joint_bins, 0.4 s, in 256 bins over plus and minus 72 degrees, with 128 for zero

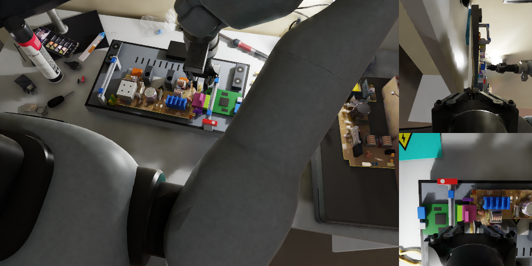R joints 53 71 -117 105 2 18 -38, 411 -134 128, 0 1 -100, 5 100 1, 18. L joints 130 -41 -22 -73 -91 13 82, 73 297 38, 64 -76 -10, 7 -7 100, 3. Camera -36 -206 865, 39 7 -92, 17 -99 0

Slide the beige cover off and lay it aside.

121 126 130 127 123 125 127 46 123 126 131 133 130 129 129 0
